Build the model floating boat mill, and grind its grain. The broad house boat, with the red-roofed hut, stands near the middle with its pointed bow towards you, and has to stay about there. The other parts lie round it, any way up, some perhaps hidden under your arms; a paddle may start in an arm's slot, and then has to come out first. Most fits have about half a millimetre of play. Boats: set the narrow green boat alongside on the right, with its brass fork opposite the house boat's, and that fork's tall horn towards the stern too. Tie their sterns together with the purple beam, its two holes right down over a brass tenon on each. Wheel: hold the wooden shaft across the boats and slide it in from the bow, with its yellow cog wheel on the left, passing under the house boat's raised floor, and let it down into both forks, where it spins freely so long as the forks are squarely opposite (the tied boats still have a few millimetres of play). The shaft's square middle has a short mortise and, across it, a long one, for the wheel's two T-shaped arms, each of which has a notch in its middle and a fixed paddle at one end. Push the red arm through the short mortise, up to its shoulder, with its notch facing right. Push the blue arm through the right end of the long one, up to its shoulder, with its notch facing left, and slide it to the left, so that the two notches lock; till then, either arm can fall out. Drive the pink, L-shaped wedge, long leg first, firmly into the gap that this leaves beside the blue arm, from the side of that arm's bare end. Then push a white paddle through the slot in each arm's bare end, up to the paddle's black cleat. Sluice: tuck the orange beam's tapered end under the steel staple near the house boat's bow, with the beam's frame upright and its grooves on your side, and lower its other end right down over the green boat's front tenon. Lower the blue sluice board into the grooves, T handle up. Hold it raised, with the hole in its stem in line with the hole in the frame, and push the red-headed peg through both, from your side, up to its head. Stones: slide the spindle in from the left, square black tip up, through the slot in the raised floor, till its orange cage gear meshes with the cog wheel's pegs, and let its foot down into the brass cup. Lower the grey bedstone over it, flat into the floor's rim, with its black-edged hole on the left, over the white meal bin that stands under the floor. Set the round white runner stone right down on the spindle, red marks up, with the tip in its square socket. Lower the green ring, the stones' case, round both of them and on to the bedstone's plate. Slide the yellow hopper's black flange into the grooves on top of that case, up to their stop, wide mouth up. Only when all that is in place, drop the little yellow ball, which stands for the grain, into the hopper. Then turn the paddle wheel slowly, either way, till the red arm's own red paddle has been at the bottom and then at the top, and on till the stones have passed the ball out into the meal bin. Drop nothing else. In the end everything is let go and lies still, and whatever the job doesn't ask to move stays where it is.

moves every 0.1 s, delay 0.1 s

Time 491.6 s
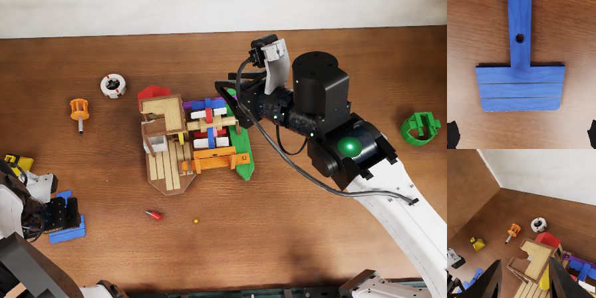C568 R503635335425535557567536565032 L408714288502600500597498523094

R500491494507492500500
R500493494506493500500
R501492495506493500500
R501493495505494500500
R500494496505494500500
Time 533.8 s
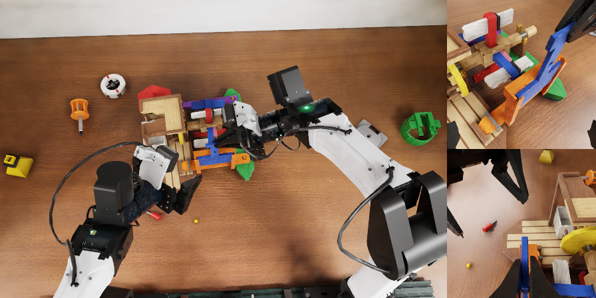C568 R498683325413548488487501599006 L481687314557549565580483443094

R500507500
R500508500
R500508500
R500510500
R500508500
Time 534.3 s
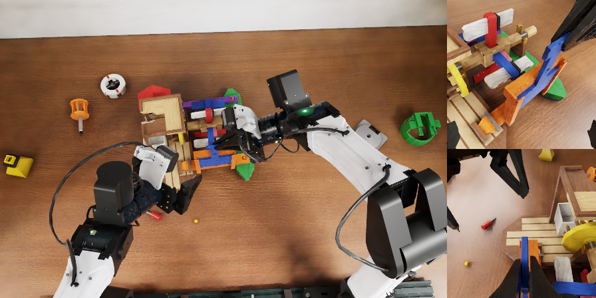C568 R498686325413548488487501599006 L481687314557549565580483443094

R500508500
R500509500
R500510500
R500508500
R500505500
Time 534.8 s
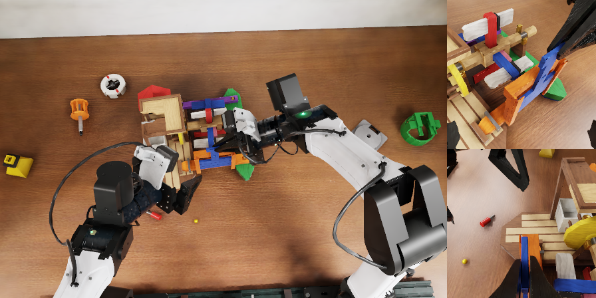C568 R498689325413548488487501599006 L481687314557549565580483443094

R500502500
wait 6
L500505499493496498500
L501510498486492496500
L500514498481488495500
L498510502481484495500
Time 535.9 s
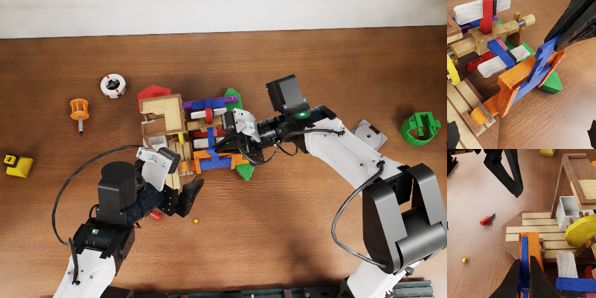C568 R498690325413548488487502599006 L483693311557557560581473448094

L496505505482482495460
L495503506482481495460
L495503506482480496465
L495504505483480497483
L495503504484479498492
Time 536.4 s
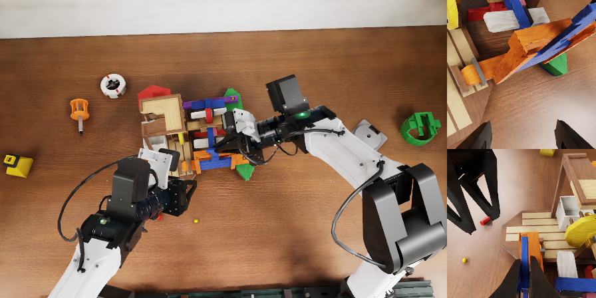C568 R498690325413548488487502599006 L483699309549571551587458474039

L493504503484478499500
L493503502484477500500
L492503502485476501500
L492503502486476502500
L491503502487475503500
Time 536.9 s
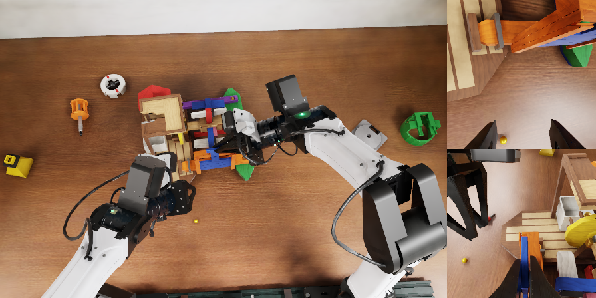C568 R498690325413548488487502599006 L482705304538583540590456507039

L490502501488474504500
L489501501488474504500
L488500501489474506500
L488500500490473507500
L488499500492473508500
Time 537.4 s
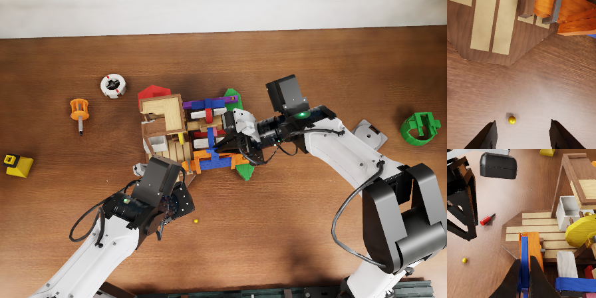C568 R498690325413548488487502599006 L480709300524593529587466537039

L487498500494473509500
L486496500495472510500
L485496500496472511500
L484494501498472513500
L484493501499473514500
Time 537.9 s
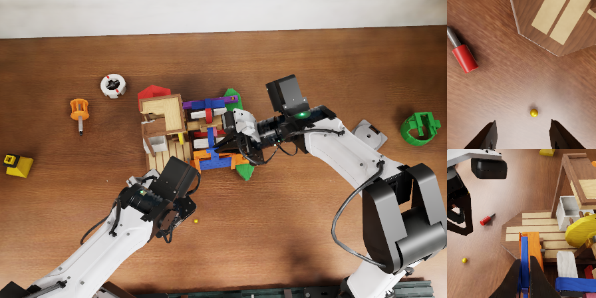C568 R498690325413548488487502599006 L476711294505598519575484564039

L484491502501473515500
L483490502503473515500
L484491504505475515500
L484493506507477514500
L487497509507484511500
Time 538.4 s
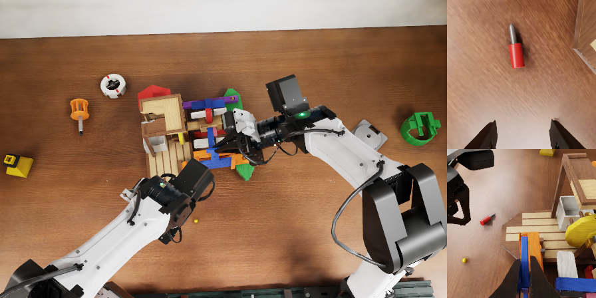C568 R498690325413548488487502599006 L471711290483598511555500584039

L489499510507489508500
L491501510506494505500
L491502509504496505500
L490505506503497505500
L489507504502497505500
